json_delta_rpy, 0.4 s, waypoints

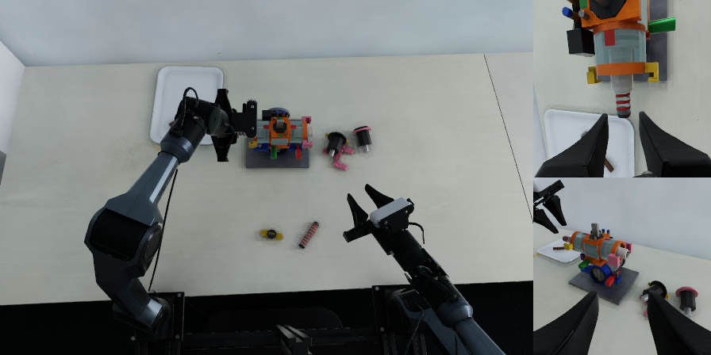R 231 -181 209, 88 41 -24, 43 -90 0, 42. L 414 100 177, 32 -27 -91, -94 3 -34, 31. Camera -5 42 993, 34 -2 -94, -3 -100 1

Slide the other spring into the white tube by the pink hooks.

{"right": {"rotation": {"roll": -0.1, "pitch": 0.7, "yaw": 0.0}}, "left": {"position": {"x": -0.1, "y": 5.4, "z": 3.2}, "rotation": {"roll": 0.3, "pitch": -0.2, "yaw": 0.4}, "grip": 0.32}}
